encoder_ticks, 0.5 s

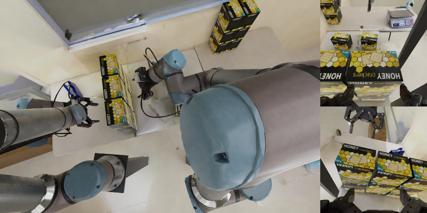R joints 110 -68 127 -160 -53 90, 401 149 456, -1 62 -79, 94 28 21, 88. L joints 117 -76 146 -151 -128 -74, 287 360 404, 11 -61 -79, -98 -19 0, 88. Camera 83 1 1175, 29 4 -96, -1 -100 -4
3301,1273,3492,223,1446,3073,88,3378,1183,3712,333,594,1201,88

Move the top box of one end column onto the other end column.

3396,1361,3516,122,1471,3264,88,3378,1183,3712,333,594,1201,88
